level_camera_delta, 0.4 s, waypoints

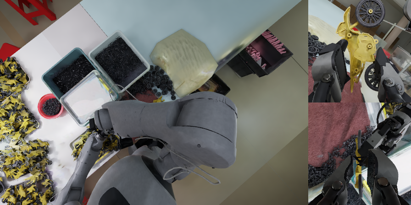R -196 645 -97, -17 94 -28, -93 -25 -27, 17. L -232 717 -71, 69 -34 64, 40 -56 -72, 32. Camera 930, 0 100 5, 100 0 0

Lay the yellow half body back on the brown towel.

R486510501500500500483 L501499500501501500468
